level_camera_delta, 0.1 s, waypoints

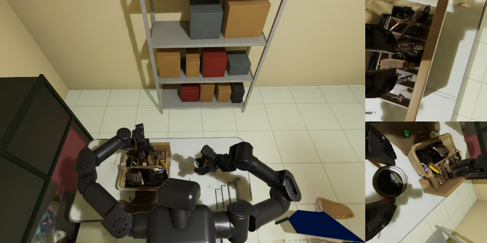R 71 1118 469, -56 77 32, 50 0 87, 68. L -263 1209 574, 0 100 0, 96 0 28, 32. Camera 1392, -2 82 57, 100 2 0

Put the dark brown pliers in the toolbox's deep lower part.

R500500500501500501489 L485495500500490500505
